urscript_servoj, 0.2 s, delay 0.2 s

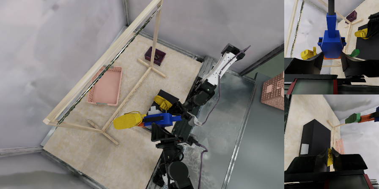R joints 80 56 29 7 17 -56, 132 3 179, 44 84 -32, 55 3 84, 14. L joints -45 39 66 -37 12 62, 168 129 381, 54 -83 -16, -49 -15 -86, 62. Camera 206 209 1007, 14 -27 -95, -89 -46 0
servoj([1.3940, 0.9738, 0.5038, 0.1288, 0.2912, -0.9746]) # right
rq_move(216) # right
servoj([-0.7791, 0.6885, 1.1600, -0.6504, 0.2121, 1.0835]) # left
rq_move(76) # left

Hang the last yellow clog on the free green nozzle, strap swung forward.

servoj([1.4969, 1.0172, 0.3012, 0.3502, 0.4720, -1.3891]) # right
rq_move(255) # right
servoj([-0.7808, 0.6868, 1.1606, -0.6410, 0.2072, 1.0830]) # left
rq_move(193) # left
